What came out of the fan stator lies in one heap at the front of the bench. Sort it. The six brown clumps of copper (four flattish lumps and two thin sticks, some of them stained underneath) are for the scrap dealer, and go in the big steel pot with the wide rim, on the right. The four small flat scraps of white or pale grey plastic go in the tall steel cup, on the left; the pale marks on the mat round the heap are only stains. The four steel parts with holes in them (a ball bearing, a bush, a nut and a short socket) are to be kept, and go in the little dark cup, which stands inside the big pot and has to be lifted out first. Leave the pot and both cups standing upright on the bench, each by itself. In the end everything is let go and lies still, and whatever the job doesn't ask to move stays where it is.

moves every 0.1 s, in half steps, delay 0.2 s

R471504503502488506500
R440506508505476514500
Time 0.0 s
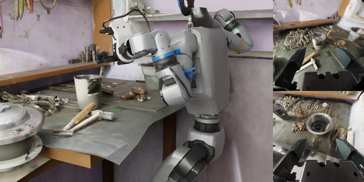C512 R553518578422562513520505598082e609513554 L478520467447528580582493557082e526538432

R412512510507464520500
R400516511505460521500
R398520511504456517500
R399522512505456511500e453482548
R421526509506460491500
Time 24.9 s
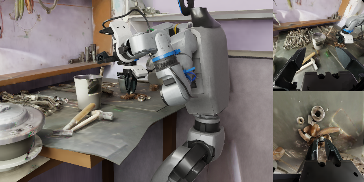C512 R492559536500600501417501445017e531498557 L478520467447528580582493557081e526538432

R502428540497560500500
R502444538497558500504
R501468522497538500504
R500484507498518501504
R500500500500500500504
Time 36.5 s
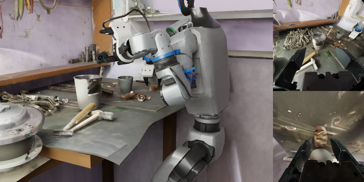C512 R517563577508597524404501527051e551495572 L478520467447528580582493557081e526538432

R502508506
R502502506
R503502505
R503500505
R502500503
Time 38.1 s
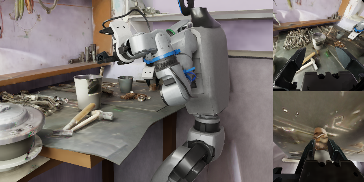C512 R517563578508596525404500528030e550496571 L478520467447528580582493557081e526538432

R517488395497484500490
R520496379497480500490
R519500391498482501490
R517498417500488503490
R512498455
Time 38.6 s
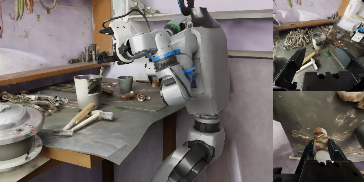C512 R520558557506597525401502516030e545493569 L478520467447528580582493557081e526538432

R505496479
R502498496
R501500494
R501500494
R501500494
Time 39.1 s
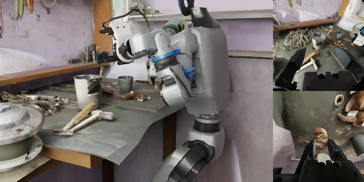C512 R521557552504597525401500515030e541495566 L478520467447528580582493557081e526538432

R502500496
hold
hold
hold
hold
R500514500
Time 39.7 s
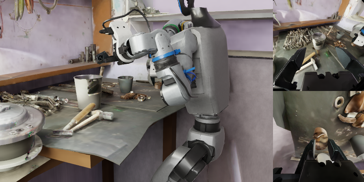C512 R521557551504597525401501514030e540496566 L478520467447528580582493557081e526538432

R500530500
R498540501
R495540506
R495524506
R496508508
R497500507503500500515
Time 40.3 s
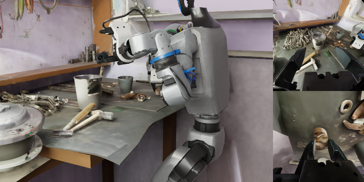C512 R522565550505597524401502513030e539500566 L478520467447528580582493557081e526538432

R498500504503500500515
R498500504503500500513
R498500504
R498500504
hold
